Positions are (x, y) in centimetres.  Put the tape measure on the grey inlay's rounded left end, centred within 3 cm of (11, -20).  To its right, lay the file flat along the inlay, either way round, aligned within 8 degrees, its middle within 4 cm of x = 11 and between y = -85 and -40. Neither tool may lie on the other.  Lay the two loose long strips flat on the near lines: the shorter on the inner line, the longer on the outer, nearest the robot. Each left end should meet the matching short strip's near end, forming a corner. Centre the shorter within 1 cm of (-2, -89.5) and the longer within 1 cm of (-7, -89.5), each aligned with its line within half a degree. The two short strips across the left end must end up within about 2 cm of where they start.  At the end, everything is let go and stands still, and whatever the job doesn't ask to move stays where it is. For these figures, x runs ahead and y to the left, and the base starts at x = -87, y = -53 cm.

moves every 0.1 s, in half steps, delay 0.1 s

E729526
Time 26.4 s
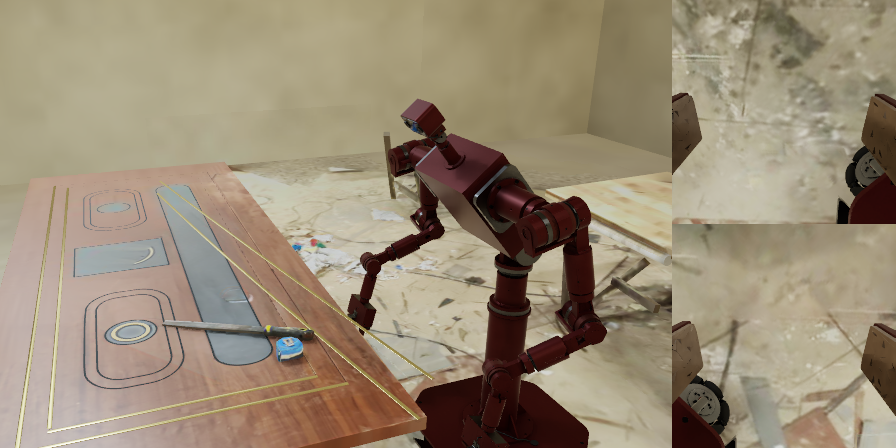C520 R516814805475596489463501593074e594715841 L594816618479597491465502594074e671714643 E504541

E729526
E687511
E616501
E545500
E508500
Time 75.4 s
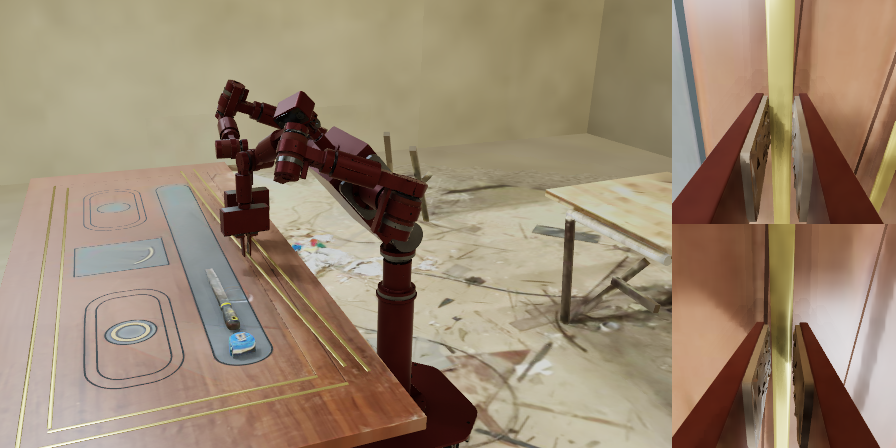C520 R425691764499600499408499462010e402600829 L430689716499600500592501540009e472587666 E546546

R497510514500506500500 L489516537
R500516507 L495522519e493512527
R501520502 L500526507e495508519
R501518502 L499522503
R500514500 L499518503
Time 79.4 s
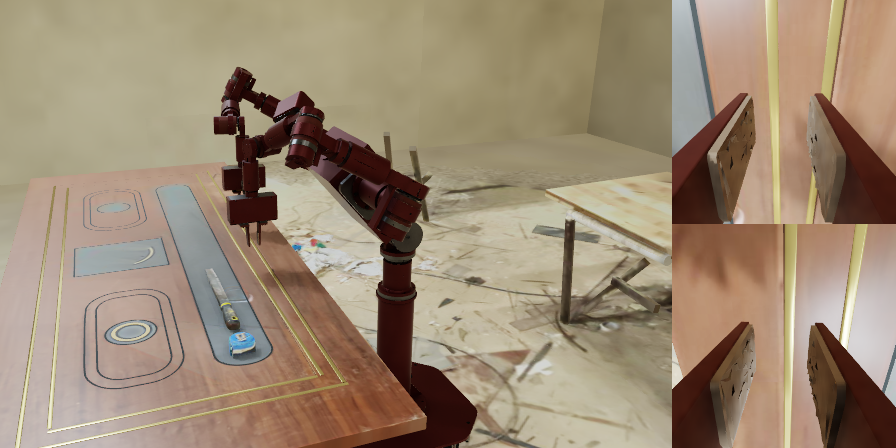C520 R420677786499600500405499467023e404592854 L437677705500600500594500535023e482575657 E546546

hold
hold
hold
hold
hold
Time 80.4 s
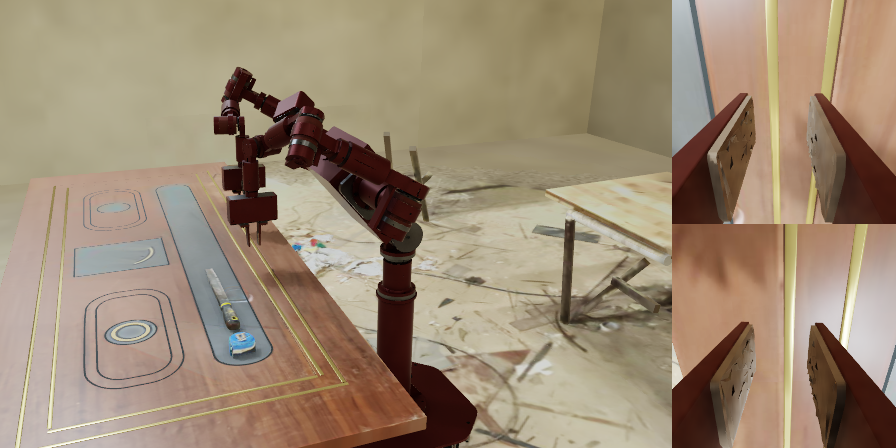C520 R421677786499600500405499467023e404592854 L437677705500600500594500535023e482575657 E546546

done
